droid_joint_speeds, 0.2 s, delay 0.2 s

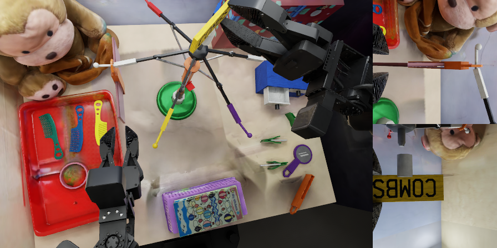R joints -34 -46 35 -109 31 -17 14, 546 -17 444, 57 82 0, 0 0 100, 35. L joints 22 24 -1 -150 48 56 40, 410 201 227, 85 -3 -52, -3 -100 0, 22. Camera 325 142 731, 16 -19 -97, -15 -97 17

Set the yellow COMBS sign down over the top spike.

[0.00, 0.00, 0.00, -0.01, -0.01, 0.00, 0.00, 1.00, 0.00, 0.00, -0.01, 0.00, 0.00, 0.00, 0.01, 0.76]
